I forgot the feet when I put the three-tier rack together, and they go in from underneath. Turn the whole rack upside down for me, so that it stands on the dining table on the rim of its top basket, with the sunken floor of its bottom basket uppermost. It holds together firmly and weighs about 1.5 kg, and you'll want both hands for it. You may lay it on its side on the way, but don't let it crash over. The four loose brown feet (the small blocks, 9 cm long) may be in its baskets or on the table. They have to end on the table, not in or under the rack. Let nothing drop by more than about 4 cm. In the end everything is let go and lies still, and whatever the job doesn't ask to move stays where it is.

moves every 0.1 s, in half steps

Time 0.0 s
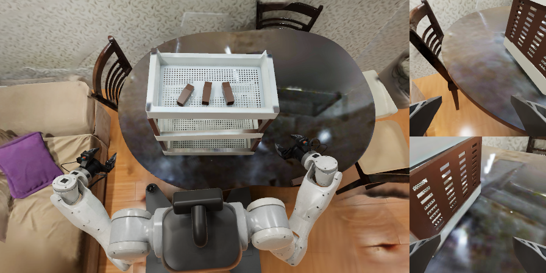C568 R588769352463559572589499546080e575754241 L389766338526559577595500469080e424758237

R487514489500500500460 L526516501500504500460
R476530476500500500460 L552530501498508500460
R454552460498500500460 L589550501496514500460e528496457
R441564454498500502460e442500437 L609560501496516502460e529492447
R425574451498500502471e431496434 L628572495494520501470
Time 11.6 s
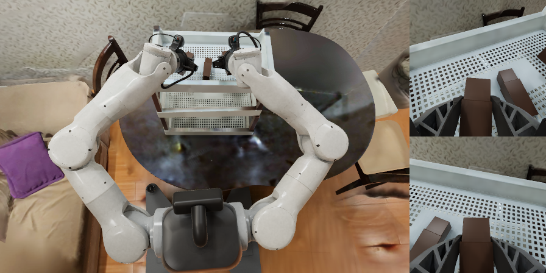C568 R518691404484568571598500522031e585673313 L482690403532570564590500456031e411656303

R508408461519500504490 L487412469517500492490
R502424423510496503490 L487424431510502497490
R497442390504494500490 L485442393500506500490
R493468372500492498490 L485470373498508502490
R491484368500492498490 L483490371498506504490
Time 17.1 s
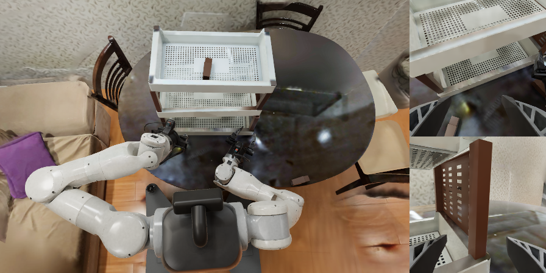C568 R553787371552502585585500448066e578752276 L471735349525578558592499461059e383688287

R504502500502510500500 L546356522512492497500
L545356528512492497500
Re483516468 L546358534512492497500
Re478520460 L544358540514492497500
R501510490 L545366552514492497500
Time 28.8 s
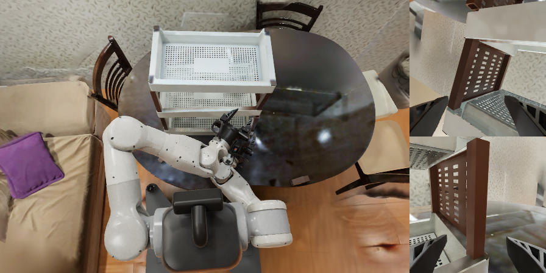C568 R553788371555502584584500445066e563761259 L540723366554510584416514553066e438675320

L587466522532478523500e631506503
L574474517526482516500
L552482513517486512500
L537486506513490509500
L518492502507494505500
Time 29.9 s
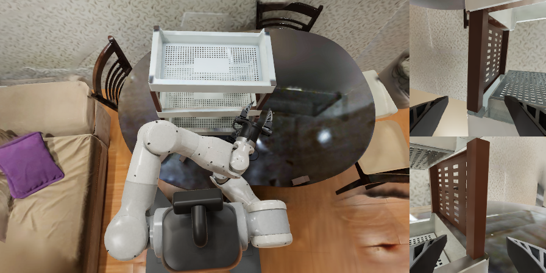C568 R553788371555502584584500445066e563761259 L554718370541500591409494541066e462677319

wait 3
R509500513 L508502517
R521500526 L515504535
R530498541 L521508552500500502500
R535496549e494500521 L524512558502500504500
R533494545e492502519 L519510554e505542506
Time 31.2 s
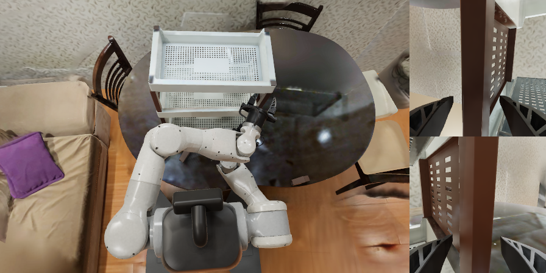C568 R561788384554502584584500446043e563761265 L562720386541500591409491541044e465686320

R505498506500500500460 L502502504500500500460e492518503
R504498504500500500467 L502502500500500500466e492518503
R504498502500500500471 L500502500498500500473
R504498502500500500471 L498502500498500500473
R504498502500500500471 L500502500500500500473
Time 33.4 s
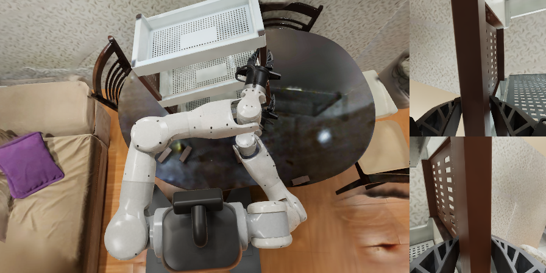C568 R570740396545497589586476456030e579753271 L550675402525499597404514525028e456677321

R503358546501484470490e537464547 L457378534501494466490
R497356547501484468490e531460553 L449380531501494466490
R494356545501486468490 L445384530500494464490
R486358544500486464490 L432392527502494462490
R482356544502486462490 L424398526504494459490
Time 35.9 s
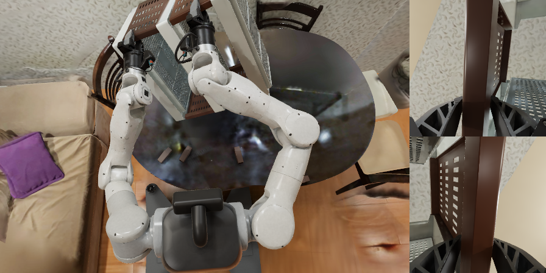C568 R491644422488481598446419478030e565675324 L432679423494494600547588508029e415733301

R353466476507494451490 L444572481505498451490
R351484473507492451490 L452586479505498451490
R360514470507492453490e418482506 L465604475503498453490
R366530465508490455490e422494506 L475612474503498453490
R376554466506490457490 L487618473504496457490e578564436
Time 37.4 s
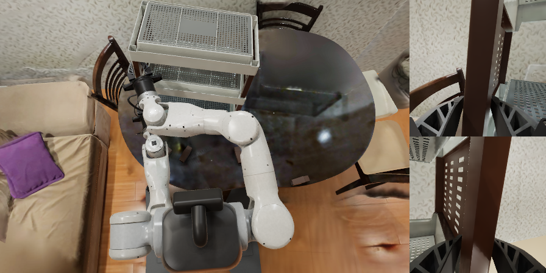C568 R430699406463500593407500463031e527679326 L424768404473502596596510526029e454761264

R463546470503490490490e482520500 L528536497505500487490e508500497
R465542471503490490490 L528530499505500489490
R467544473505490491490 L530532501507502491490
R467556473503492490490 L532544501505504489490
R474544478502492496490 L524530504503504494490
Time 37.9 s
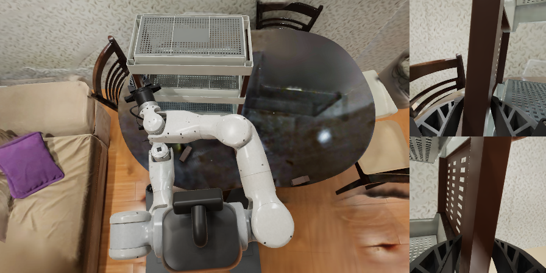C568 R427713403461502592408508461030e524685326 L427782401471504596596501529028e456761264

R476532480502492500490 L517520508
R483526486502494504490 L513514509504504504490
R484524485501494506490 L509514507505504508490
R486524485501494508490 L505512508503504508490
R493526491499494508490 L501516508501502508490
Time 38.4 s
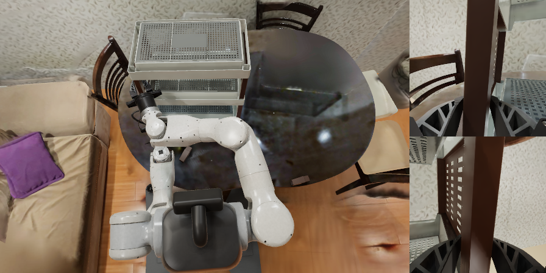C568 R426719402460501592409505460030e523689326 L428788401472503596596503528028e455761265

R495522494499496506490 L499510506501502506490
R498518498 L498506504500502504490e484500506
R500512498
R500510498
R500510500e504510502
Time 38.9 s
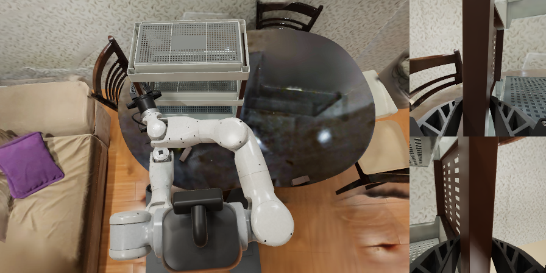C568 R425721401458499591409502458029e523691326 L427790402473502596596506527027e452761266

R500510500e504510502
R500510500
R500508500
R500508500
R500508500
R502512496 L502500500
R503514492502500500490 L504504498502500502490
R505516489 L504504498
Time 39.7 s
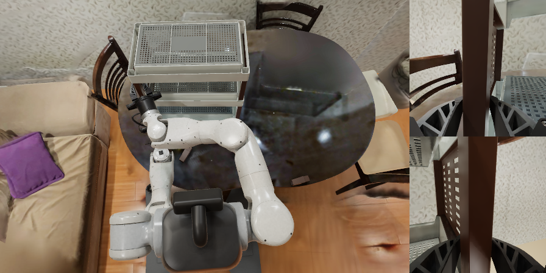C568 R425722400458498591409502458029e523693327 L427791402472501596596506527027e452761266

R503514492 L502504500504500502490
R503514492500500498536 L502502498502500500538
R501514494500498498536 L502502498500500500538
R505512489500498498530 L501498492500502500532
R509502487500500500510 L503494486500502500513
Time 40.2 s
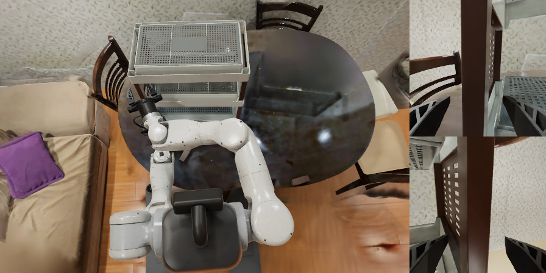C568 R426724398458498591409502458063e524693327 L428791400473500596596506527062e452761264

R517502466 L506490461500506500500
R525500449 L510484443502510500500
R527502443 L508484435500510500500
R529500447e531494507 L506484437500510502500
R522500460e525500506 L505484449500508502500
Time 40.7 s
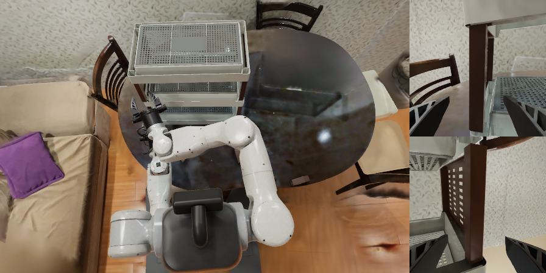C568 R432723385458498591409502458063e529690328 L431787387481500598598506519063e452762250

R519504470 L502492462
R511504485 L500494480
R504502496 L499498494
hold
hold
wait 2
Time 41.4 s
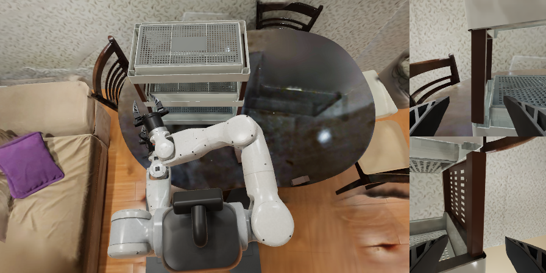C568 R433724383458498591409502458063e531691328 L431786384482500598598507518063e452762246

hold
hold
hold
hold
hold
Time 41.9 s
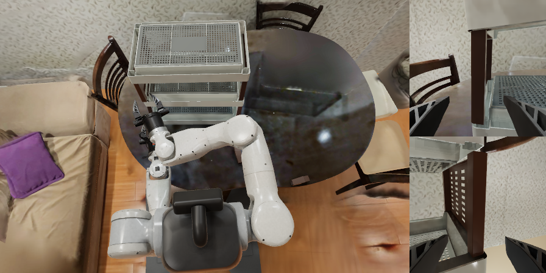C568 R434724383458498591409502458063e531690328 L431786384482500598598507518063e452762246

hold
hold
hold
hold
hold
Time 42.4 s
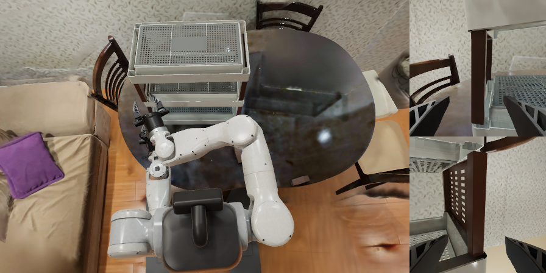C568 R434724383458498591409502458063e531690328 L431786384482500598598507518063e452762246

hold
hold
hold
hold
hold
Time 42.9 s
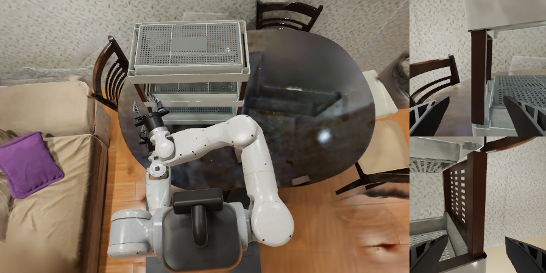C568 R434724383458498591409502458063e531690328 L431786384482500598598507518063e452762246

done
